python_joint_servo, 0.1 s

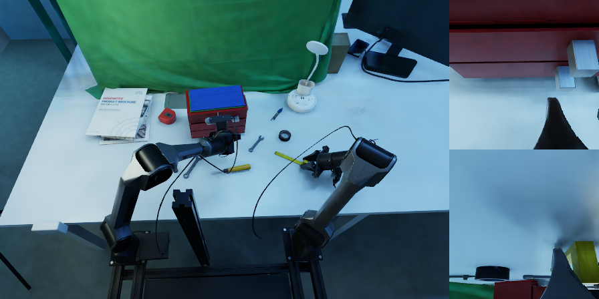R joints -40 113 -51 52 57 38, 300 -364 18, 32 58 -75, -87 49 0, 32. L joints -56 124 -89 54 49 -92, 399 -19 74, 67 8 -74, 12 -99 -1, 36. Camera -199 -25 914, 54 -1 -84, -2 -100 0
right.servo_j([-0.706, 1.968, -0.886, 0.910, 0.993, 0.670])
right.gripper.move(0.032)
left.servo_j([-0.984, 2.160, -1.550, 0.946, 0.857, -1.609])
left.gripper.move(0.036)

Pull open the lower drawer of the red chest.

right.servo_j([-0.702, 1.968, -0.893, 0.909, 0.995, 0.668])
